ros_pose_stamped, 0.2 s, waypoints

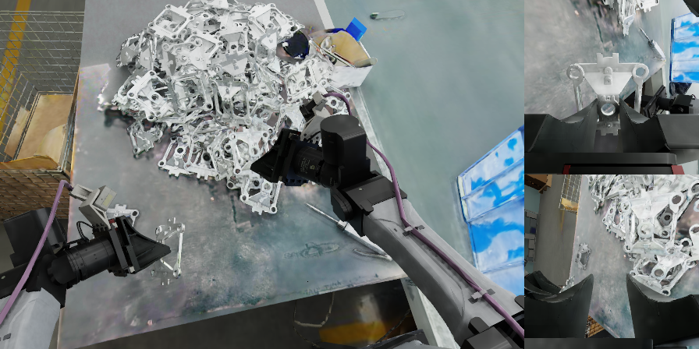R 416 -85 190, 72 53 -44, 11 -72 -69, 44. L 314 151 146, 37 -76 -54, -32 -65 69, 27. Camera 124 -4 763, 43 -11 -90, -25 -97 0
right_pose: {position: {x: 0.4159, y: -0.0847, z: 0.1896}, orientation: {x: -0.842, y: 0.101, z: -0.386, w: 0.363}}
right_gripper: {position: 0.0443}
left_pose: {position: {x: 0.3144, y: 0.1510, z: 0.1458}, orientation: {x: 0.875, y: -0.065, z: 0.242, w: 0.415}}
left_gripper: {position: 0.0269}

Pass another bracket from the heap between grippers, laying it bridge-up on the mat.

right_pose: {position: {x: 0.4447, y: -0.0981, z: 0.1941}, orientation: {x: -0.862, y: 0.078, z: -0.438, w: 0.244}}
right_gripper: {position: 0.0491}
left_pose: {position: {x: 0.3066, y: 0.1949, z: 0.1259}, orientation: {x: 0.908, y: -0.126, z: 0.258, w: 0.306}}
left_gripper: {position: 0.0000}
